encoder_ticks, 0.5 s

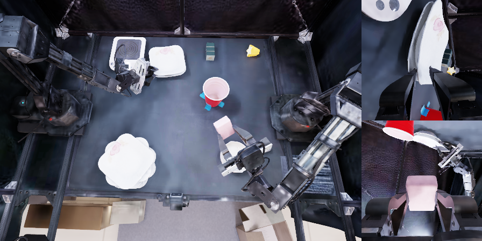R joints 54 14 16 -67 107 114, -130 -141 236, 87 47 -17, -49 84 -21, 35. L joints 9 10 53 -65 -42 -58, 185 110 56, 67 -51 -54, 41 -35 84, 18. Camera -314 -22 805, 35 2 -94, 3 -100 -1
2663,2209,2226,1281,3263,3343,35,2151,2157,2647,1310,1575,1389,18

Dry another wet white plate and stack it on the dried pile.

2663,2209,2226,1281,3263,3343,0,2097,2073,2694,1237,1604,1446,19
